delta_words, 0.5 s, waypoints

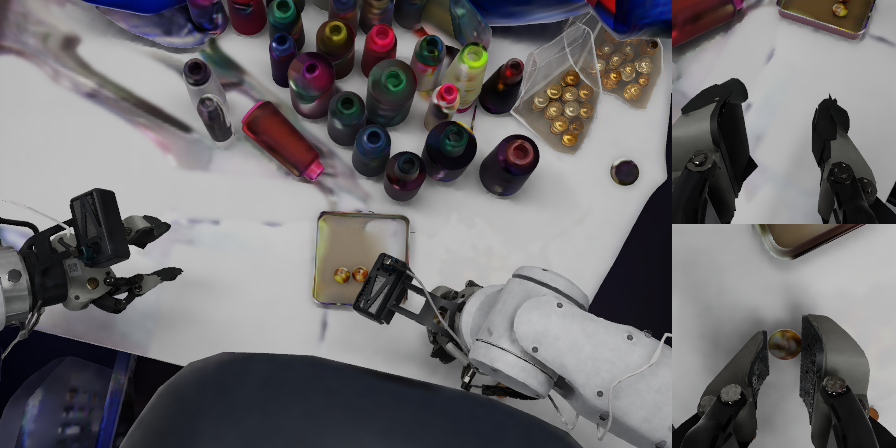R 122 986 61, -22 97 11, 47 1 88, 17. L -184 885 125, 82 50 27, 31 0 -95, 34. Camera 1021, 0 98 17, 100 0 0

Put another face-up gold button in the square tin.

R left 99 up 19 away 79 tipaway 1 ccw 21 tipleft 4 close 2 L right 0 tipaway 0 open 1
